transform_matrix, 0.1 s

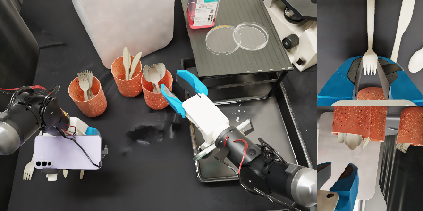R 347 -48 182, 83 52 -22, -53 85 -1, 31. L 277 203 10, 17 -1 -98, 13 99 1, 25. Camera 3 -7 715, 46 -1 -89, -7 -100 -3
right matrix: -0.184 -0.533 0.826 0.347 -0.124 0.846 0.518 -0.048 -0.975 -0.008 -0.222 0.182; gripper: 0.031
left matrix: -0.976 0.129 0.175 0.277 0.129 0.992 -0.012 0.203 -0.175 0.011 -0.985 0.010; gripper: 0.025

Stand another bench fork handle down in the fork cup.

right matrix: -0.183 -0.533 0.826 0.347 -0.124 0.846 0.518 -0.048 -0.975 -0.008 -0.221 0.182; gripper: 0.030
left matrix: -0.976 0.130 0.177 0.276 0.130 0.992 -0.012 0.204 -0.177 0.011 -0.984 0.016; gripper: 0.015
